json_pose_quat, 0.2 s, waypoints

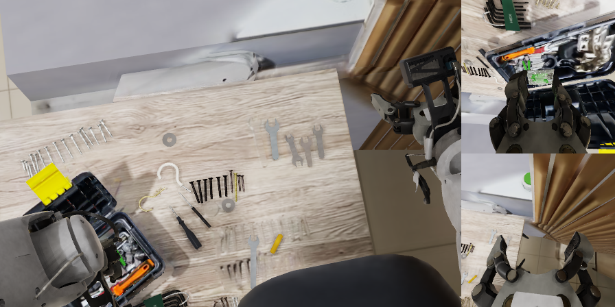R 463 -256 177, 81 10 -57, 14 -99 3, 121. L 274 258 102, 0 0 -100, -29 96 0, 45. Camera 170 63 1244, 21 -3 -98, -16 -99 0
{"right": {"position": [0.463, -0.256, 0.177], "rotation": [0.019, -0.885, -0.068, -0.461], "gripper": 0.121}, "left": {"position": [0.274, 0.258, 0.102], "rotation": [0.002, -0.146, 0.989, -0.001], "gripper": 0.045}}

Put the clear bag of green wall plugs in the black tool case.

{"left": {"position": [0.262, 0.270, 0.077], "rotation": [-0.003, -0.138, 0.990, 0.002], "gripper": 0.001}}
